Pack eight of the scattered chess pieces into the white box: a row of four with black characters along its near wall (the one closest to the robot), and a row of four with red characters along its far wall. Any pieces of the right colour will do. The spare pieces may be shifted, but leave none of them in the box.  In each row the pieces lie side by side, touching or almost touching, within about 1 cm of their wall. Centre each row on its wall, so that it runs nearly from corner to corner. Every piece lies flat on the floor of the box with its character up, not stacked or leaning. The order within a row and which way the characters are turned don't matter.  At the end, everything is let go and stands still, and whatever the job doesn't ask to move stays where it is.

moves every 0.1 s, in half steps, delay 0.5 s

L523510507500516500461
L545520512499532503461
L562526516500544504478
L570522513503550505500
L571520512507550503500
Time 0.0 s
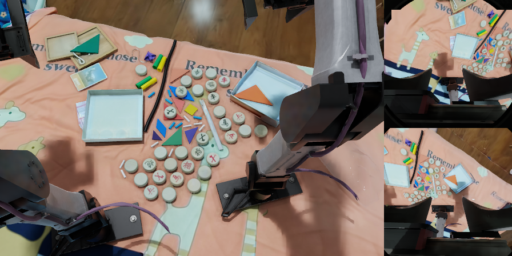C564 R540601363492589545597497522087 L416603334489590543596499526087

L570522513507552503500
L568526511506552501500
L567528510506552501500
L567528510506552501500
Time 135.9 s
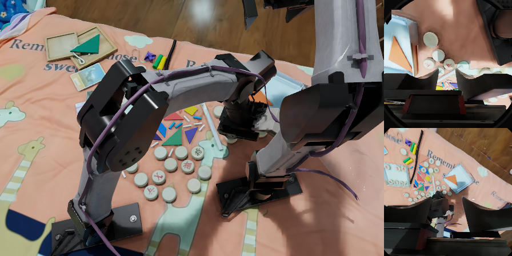C564 R540601363492589545597497522087 L532668331534594490463504407048

L494502494
L494502494
L494502494
L494502494
L495502496
L493502497
L493502497
L493502497
L493514497498500504500
L494526499496498505500
L493534500494498506500
L493536500495498508500
L494526501496498505500
L498522504
L499520506
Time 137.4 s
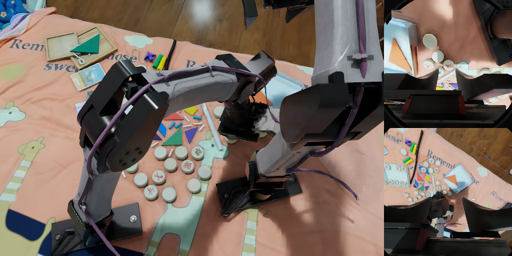C564 R540601363492589545597497522087 L533668331534593489462503407048

L498520504499498503500
L494520501
L494522501498498504500
L495520503
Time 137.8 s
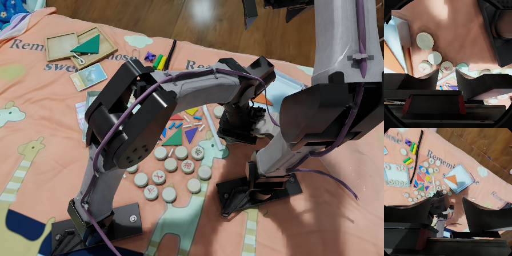C564 R540601363492589545597497522087 L532672330531594487462499407048

L495518503
L497514502
L497510502
L495510503
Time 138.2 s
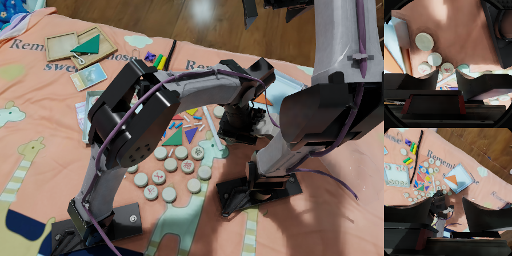C564 R540601363492589545597497522087 L532674330531594487462499407048

L495510503
L495510503
L495510503
L495510503
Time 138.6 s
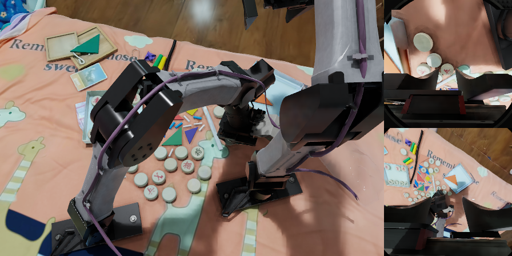C564 R540601363492589545597497522087 L532675330530594486462499407048

L495510503
L495508503
L496506500
L497504499
L497504499
L496504500
L496504500
L496504500
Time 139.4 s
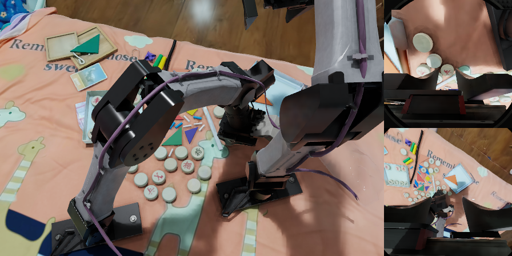C564 R540601363492589545597497522087 L532676330530594486462498407048

L496504498
L494504499
L494504499
L494504499
L496504498499500503460
L496504498499500503460
L494504499499500503465
L494504499499500503465
L494504499499500503465
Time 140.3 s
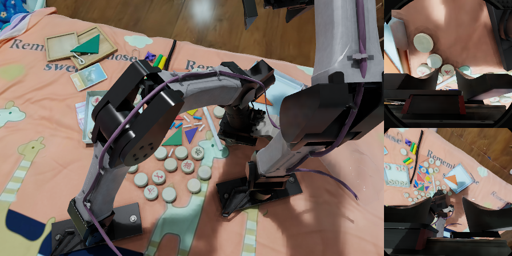C564 R540601363492589545597497522087 L532676330530594486462499407048

L497484499502500499490
L499466503504500495490
L499446503506500494490
L499426503508500490490
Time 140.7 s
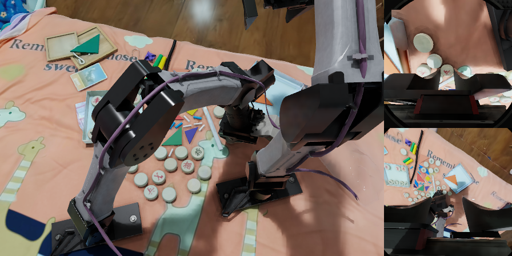C564 R540601363492589545597497522087 L532676330530594486462499407036

L475420513514496489490
L454418524516492488490
L434434527516488492490
L421454535515486498490
L414466533516486499490
L417470533516488499490
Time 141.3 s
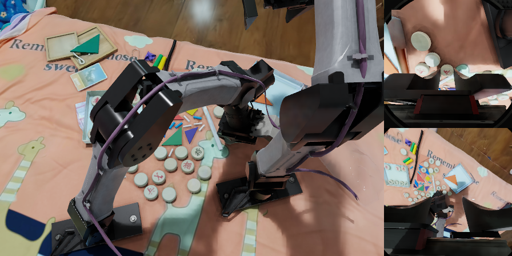C564 R540601363492589545597497522087 L531674329530594486462498407036

L414468533518488498490
L412468534519490500490
L413470531517490501490
L414472533517490501490
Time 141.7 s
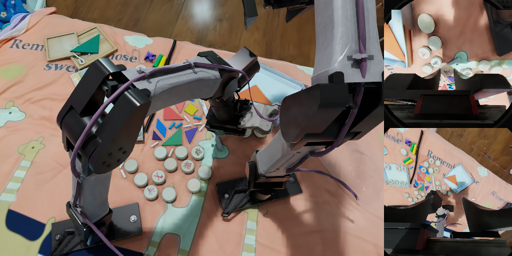C564 R540601363492589545597497522087 L522667332533594492468503405036

L412474534517488501490
L415476530517490501490
L413476531518490503490
L412476529518490503490
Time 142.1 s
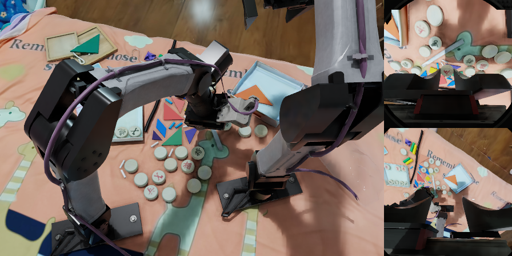C564 R540601363492589545597497522087 L509665336533594498475507404036

L414478528518490503490
L412480529518490503490
L411482527518490503490
L413482526517490504490
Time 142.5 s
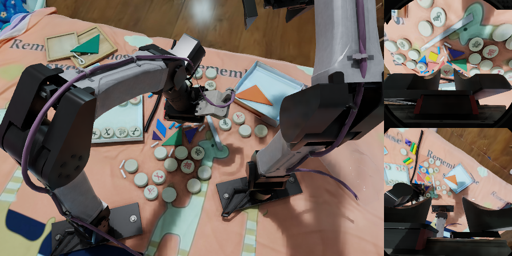C564 R540601363492589545597497522087 L496664341533594505481512402036

L413482524517490504490
L412482525517492504490
L415484523517492504490
L415486523517492504490
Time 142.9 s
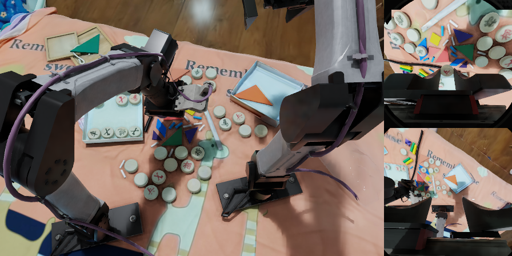C564 R540601363492589545597497522087 L483663345532594512488517402036

L418488520514492503490
L423488517514492503490
L448486511513496501490
L459492507510498501490
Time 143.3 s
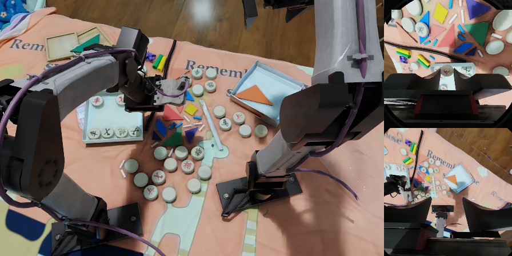C564 R540601363492589545597497522087 L469663350530593519495522402036

L462492507510498501490
L462494507509496499490
L469496503507498500490
L475498502506498499490
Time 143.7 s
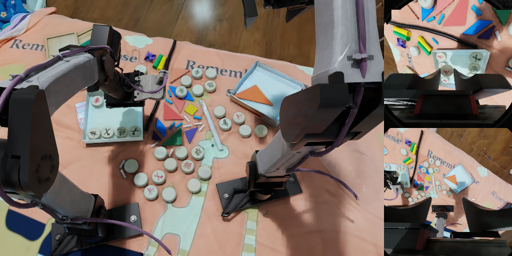C564 R540601363492589545597497522087 L456663354527593526501527404036

L481500500
L480502498
L482504497503498498490
L480506498
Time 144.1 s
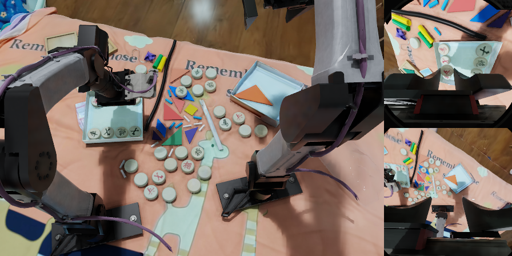C564 R540601363492589545597497522087 L450664356525592530503530405036

L485506495
L490504495
L494504494
L497504495
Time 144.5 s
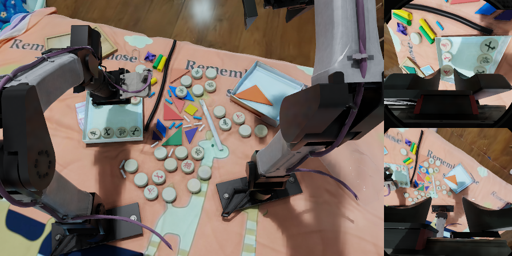C564 R540601363492589545597497522087 L447664357525591532504532405036

L497504495
L496502493
L496502493
L496502493
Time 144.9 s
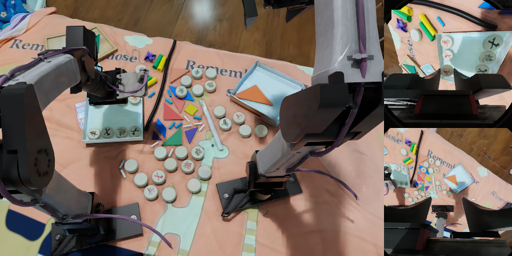C564 R540601363492589545597497522087 L445664357525591533504533406036

L496502493
L496502493
L497502495
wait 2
L500496500
L500496500
L500496500
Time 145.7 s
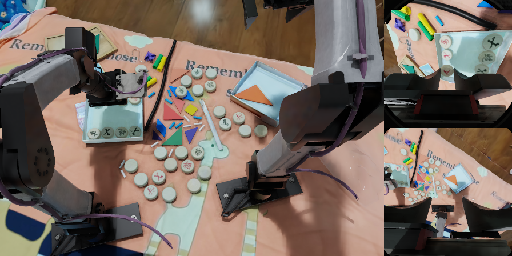C564 R540601363492589545597497522087 L444665357526591533505532406036

L500496500
L500496500
L500494500
L499494503
L499494503
L495508503498498501490
L492518503497496499490
L489528502494496499490
L491534496490496499490
L495530496490498499490
L498526497493500500490
L497524499493500500490
L497524499493500500490
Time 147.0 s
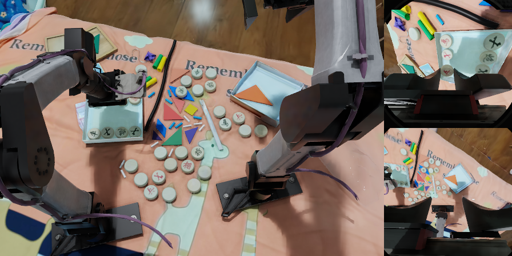C564 R540601363492589545597497522087 L444665357526591533506533406036

L499522498
L498518501
L498514501
L499516498
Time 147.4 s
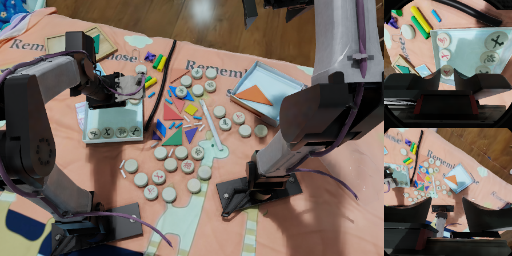C564 R540601363492589545597497522087 L443669357525592531507530405036

L500516496
L500514496
L500512496
L501512497
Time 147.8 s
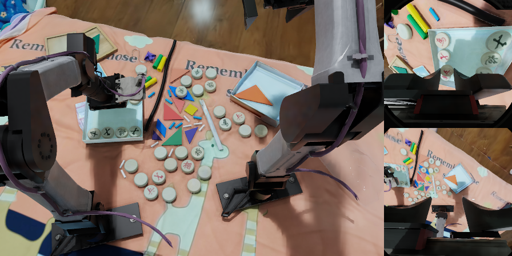C564 R540601363492589545597497522087 L442671357525592530507529404036

L501512497
L501510497
L501510497
L501510497
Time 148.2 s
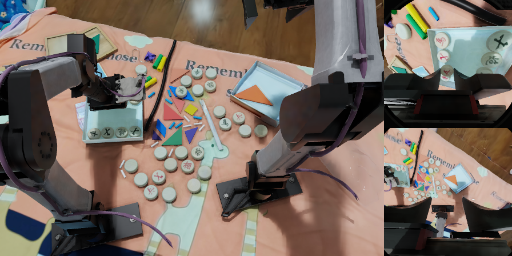C564 R540601363492589545597497522087 L442672357525592529507529404036

L501510497
L501510497
L501508497
L500504500
L500502500
hold
L500502507
L499502513504500500490
L498500515506500501490
L498498515507500500490
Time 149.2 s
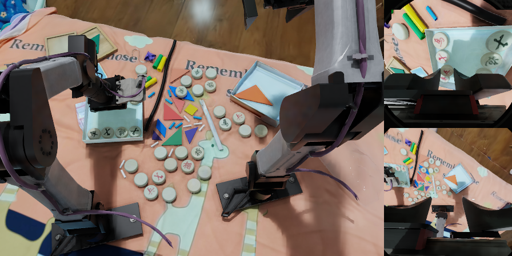C564 R540601363492589545597497522087 L442673357526593528507527404036

L499500513
L498502508
L499502506
L499498506
L499496506
L499496506
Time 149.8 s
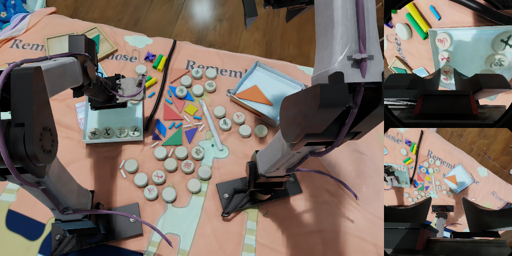C564 R540601363492589545597497522087 L442673359525592531507530405036

L499496506
L499496506
L499496506
L499496506
L499496506
L500496504
L500496504
L500496504
L500496504
L500496504
L500496504
L500496507503500501490
L500496507
L500498504
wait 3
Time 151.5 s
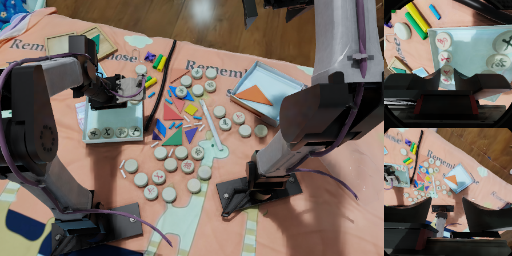C564 R540601363492589545597497522087 L442674359526592531507530405036

L501498502500500500514
L501498502500500500505
hold
hold
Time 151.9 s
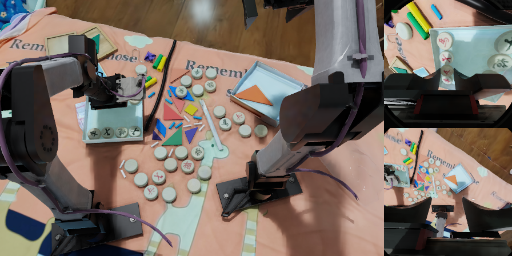C564 R540601363492589545597497522087 L442674360526591531507531405036

hold
hold
hold
L500488500503500501500
L501476497506500501500
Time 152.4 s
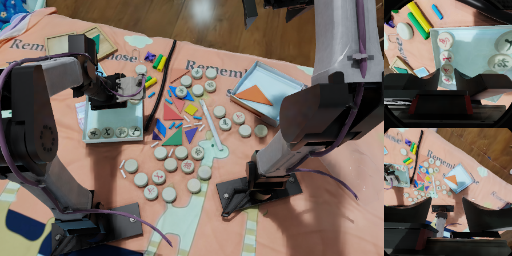C564 R540601363492589545597497522087 L442673360526591532507531405041

L502466492
L501456487
L502440485510500501500
L501432483510500501500
L493418478496500493500
L484410475480500487500
L467406481477500482500
L460418478476502480500
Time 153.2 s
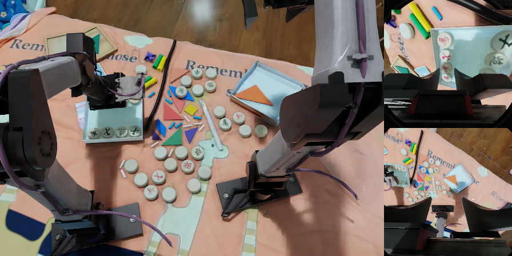C564 R540601363492589545597497522087 L442670359526591532507531405041

L463434471469504477500
L467436474469504477500
L480456494486506485500
L493482507499506491500
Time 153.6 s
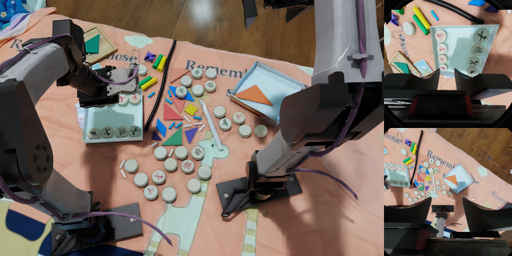C564 R540601363492589545597497522087 L440658353529593523509521403041

L502498503501506494500
L503502498
hold
L501500494
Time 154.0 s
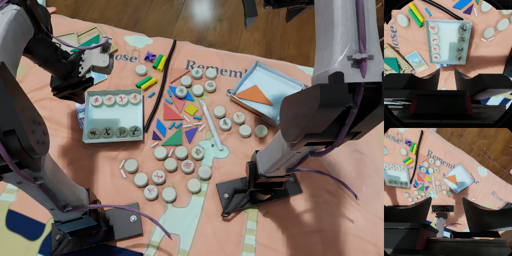C564 R540601363492589545597497522087 L433645347539592504513499401041

L501500494
L500500496
L500500496
L500500496
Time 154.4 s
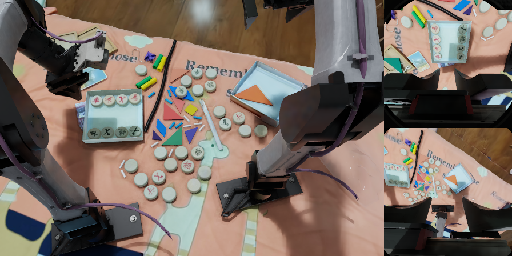C564 R540601363492589545597497522087 L433644348541591503511499401041

L501500497
L501500497
L501502497
hold
L501502497
L501502497
L501502497
L501502497
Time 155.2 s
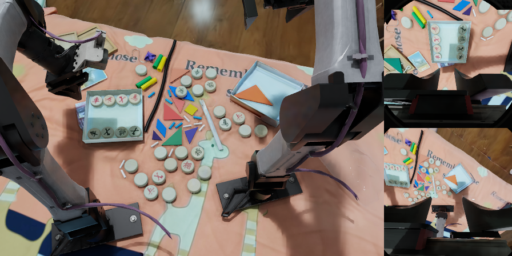C564 R540601363492589545597497522087 L433644348541591503510499401041

L501502497
hold
hold
hold
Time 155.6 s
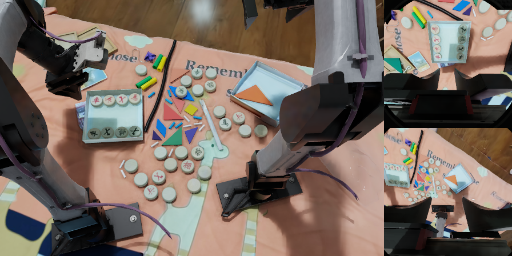C564 R540601363492589545597497522087 L433644348542591503510499401041

hold
hold
hold
hold
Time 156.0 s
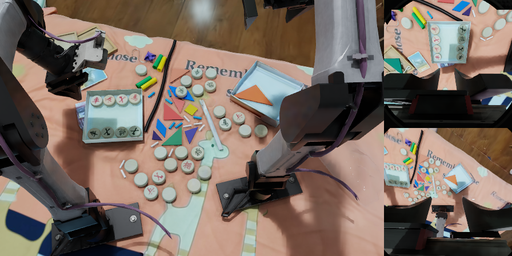C564 R540601363492589545597497522087 L433644348542591503510499401041

done
